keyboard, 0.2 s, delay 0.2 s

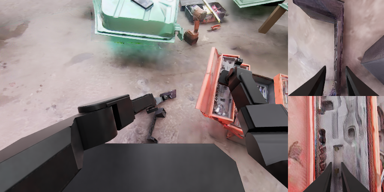R 447 581 418, 22 88 42, 90 -1 -44, 16. L 39 727 349, 7 93 35, 34 30 -89, 36. Base. Camera 758, 0 87 49, 100 0 0

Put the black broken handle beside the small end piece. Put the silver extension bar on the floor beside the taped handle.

R> d5 r24 s30 k2 l2 L> a11 r28 s2 q1 j2
